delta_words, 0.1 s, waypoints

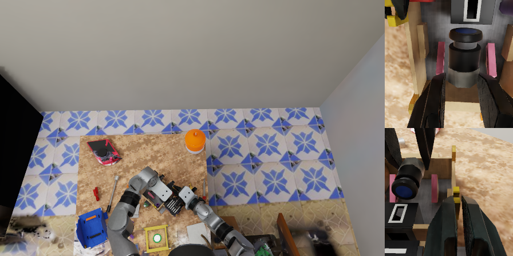R -62 1088 259, -74 25 63, 65 0 76, 5. L -133 1083 258, 4 100 2, -64 4 -77, 24. Camera 1146, 1 90 44, 100 -2 0

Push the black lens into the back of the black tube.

R right 0 tipright 1 close 5 L left 3 down 9 near 2 tipleft 1 close 24
